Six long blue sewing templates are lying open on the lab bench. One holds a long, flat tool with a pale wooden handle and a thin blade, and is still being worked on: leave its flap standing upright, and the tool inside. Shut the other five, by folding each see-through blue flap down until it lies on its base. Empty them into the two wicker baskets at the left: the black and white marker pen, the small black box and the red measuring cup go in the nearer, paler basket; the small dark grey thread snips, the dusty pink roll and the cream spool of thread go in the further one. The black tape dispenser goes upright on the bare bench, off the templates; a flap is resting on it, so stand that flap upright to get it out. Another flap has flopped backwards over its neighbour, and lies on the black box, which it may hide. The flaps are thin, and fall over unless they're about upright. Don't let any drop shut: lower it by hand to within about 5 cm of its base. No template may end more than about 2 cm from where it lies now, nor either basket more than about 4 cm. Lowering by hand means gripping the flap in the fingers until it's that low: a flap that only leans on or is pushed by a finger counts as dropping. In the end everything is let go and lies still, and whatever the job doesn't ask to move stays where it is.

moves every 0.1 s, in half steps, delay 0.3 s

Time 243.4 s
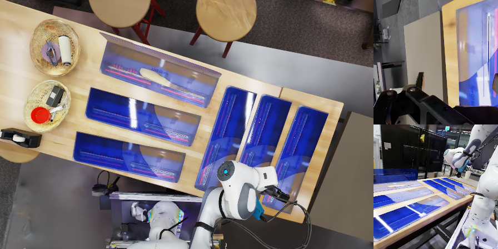C599 R595738150572554456450584523087e488637098

hold
hold
hold
hold
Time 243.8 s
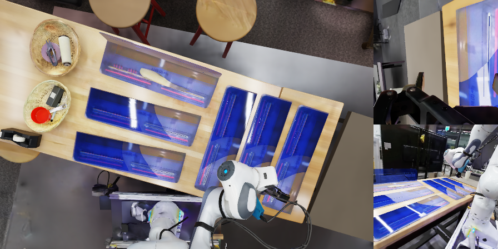C599 R595738150572554456450584523087e488637098

hold
hold
hold
hold
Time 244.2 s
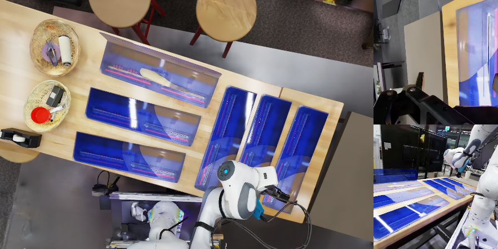C599 R595738150572554456450584523087e488637098

hold
hold
hold
hold
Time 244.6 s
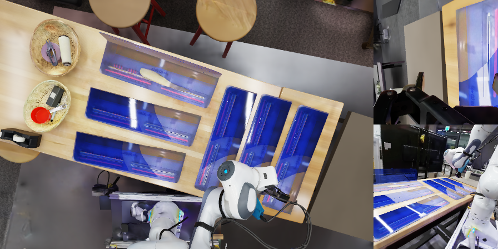C599 R595738150572554456450584523087e488637098

done
